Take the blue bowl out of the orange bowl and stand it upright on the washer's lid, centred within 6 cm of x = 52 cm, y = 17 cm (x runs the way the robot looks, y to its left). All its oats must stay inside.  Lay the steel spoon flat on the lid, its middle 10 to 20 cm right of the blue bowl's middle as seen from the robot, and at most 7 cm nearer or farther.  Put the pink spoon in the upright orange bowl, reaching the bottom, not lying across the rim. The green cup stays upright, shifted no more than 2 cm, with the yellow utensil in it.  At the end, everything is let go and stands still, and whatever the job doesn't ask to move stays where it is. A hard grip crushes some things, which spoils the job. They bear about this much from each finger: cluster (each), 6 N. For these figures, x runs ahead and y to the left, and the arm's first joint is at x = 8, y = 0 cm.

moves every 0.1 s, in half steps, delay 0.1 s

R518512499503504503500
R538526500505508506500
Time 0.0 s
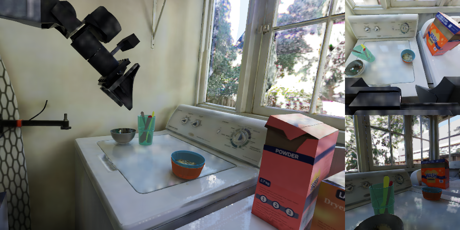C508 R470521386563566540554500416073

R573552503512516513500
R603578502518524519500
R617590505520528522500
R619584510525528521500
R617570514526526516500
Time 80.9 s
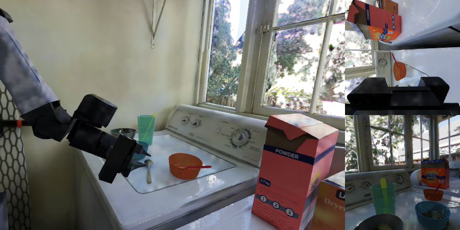C508 R489555378583544535465589469030

R460464510434444476507
R457472510433444478512
R459470511433444475507
R457466515433442472512
R457462515435440471507
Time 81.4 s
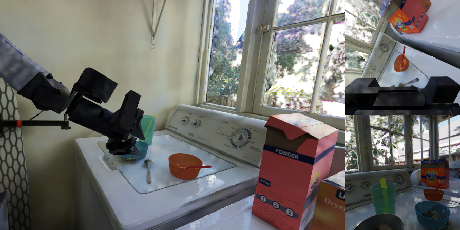C508 R483547380578546543495572431047

R459460511436442469512
R460460510435442468506
R459458508435442468511
R459458508435442468506
R465460503440448471510
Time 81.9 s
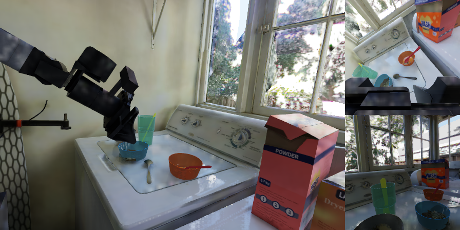C508 R476540384570550551536537414063

R467464500444454473505
R473472495454464477507
R479476492461472482500
R488480490474482486500
R495478491483488491500
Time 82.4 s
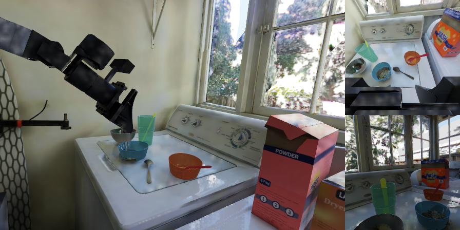C508 R470536386563556554562506422072

R499478493492494494500
R499476496497498494500
R501474499500498494500
R501474499
R503476500
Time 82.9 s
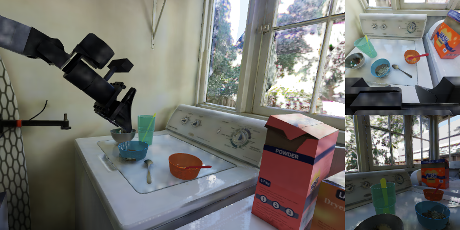C508 R469536385562558553565500424072

R501482501
R500494500
hold
hold
hold
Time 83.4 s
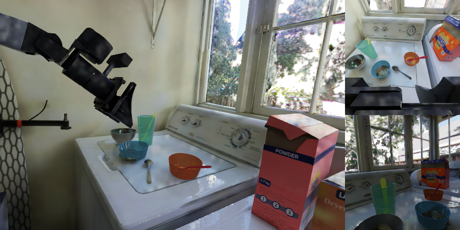C508 R470533385563556553565499424072

hold
hold
hold
hold
hold
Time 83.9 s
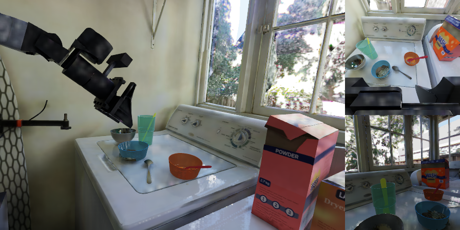C508 R470533385563556553565499424072

hold
hold
hold
hold
hold
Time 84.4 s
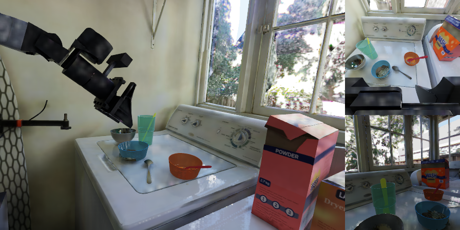C508 R470533385563556553565499424072

done
